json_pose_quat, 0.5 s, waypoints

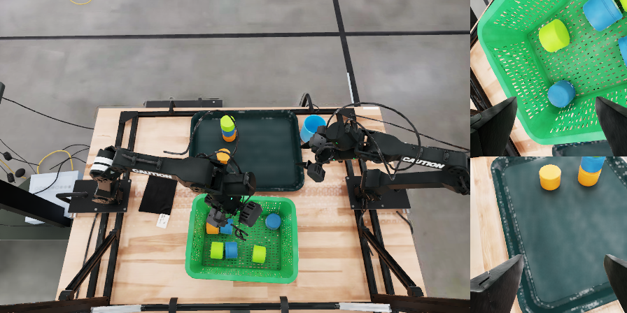R 85 -209 191, 23 68 -69, 95 -32 -1, 62. L -117 -10 208, -29 -40 -87, 49 72 -49, 61. Camera -301 4 1036, 42 1 -91, -1 -100 -1
{"right": {"position": [0.085, -0.209, 0.191], "rotation": [0.230, -0.750, -0.534, -0.316], "gripper": 0.062}, "left": {"position": [-0.117, -0.010, 0.208], "rotation": [0.082, -0.288, -0.923, 0.241], "gripper": 0.061}}

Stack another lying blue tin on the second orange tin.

{"right": {"rotation": [0.229, -0.750, -0.534, -0.315]}, "left": {"position": [-0.160, 0.025, 0.233], "rotation": [0.059, -0.459, -0.866, 0.191], "gripper": 0.062}}
